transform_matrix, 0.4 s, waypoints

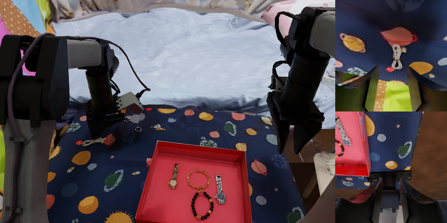R 217 -264 161, -2 0 -100, -11 -99 0, 28. L 413 201 42, 1 -1 -100, -97 -25 -1, 46. Camera -160 2 549, 79 -2 -61, -2 -100 0
right matrix: 0.994 -0.107 -0.016 0.217 -0.107 -0.994 -0.002 -0.264 -0.016 0.003 -1.000 0.161; gripper: 0.028
left matrix: 0.252 -0.968 0.010 0.413 -0.968 -0.252 -0.006 0.201 0.008 -0.008 -1.000 0.042; gripper: 0.046

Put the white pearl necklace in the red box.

right matrix: 0.994 -0.107 -0.016 0.218 -0.107 -0.994 -0.002 -0.264 -0.016 0.003 -1.000 0.161; gripper: 0.029
left matrix: 0.267 -0.964 -0.005 0.405 -0.964 -0.267 -0.004 0.204 0.002 0.006 -1.000 0.005; gripper: 0.045
